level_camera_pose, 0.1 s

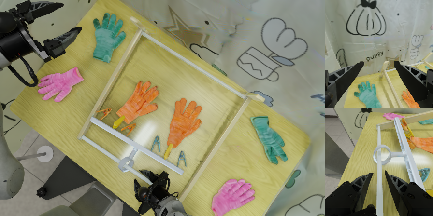R -90 757 -157, -57 73 37, 55 0 83, 39. L -233 473 277, 76 26 59, 62 -3 -78, 82. Camera 783, -1 99 11, 100 1 0
R478689211443573537555500583039 L442618319576526559562497422082

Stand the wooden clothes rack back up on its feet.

R477690212443573538555500583038
